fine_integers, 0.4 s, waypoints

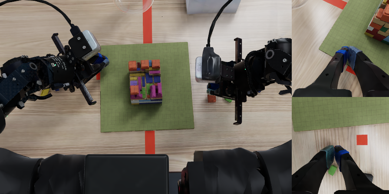R 242 -128 38, 4 47 -88, 100 -9 0, 0. L 314 86 28, 38 -70 -61, -88 -47 0, 0. Camera -15 -2 849, 29 1 -96, -3 -100 -1
24195,-12818,3754,-20430,-18572,-5115,0,31393,8562,2824,21217,-12729,10465,0

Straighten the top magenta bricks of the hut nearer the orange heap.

29153,-9751,3758,-21554,-14113,-8768,0,31239,8626,2694,21233,-12637,10506,0
